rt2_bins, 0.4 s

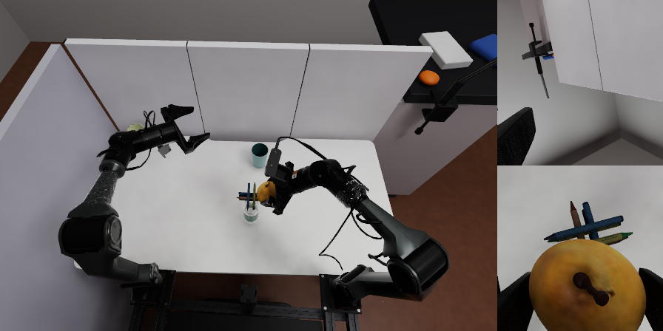R 236 -57 270, 13 55 -83, 97 -25 -2, 72. L 408 164 376, 57 -79 -23, 82 56 15, 99. Camera -115 -3 1005, 52 1 -86, 3 -100 1

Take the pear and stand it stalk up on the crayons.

0 133 145 124 128 128 128 83 128 128 128 128 128 128 1
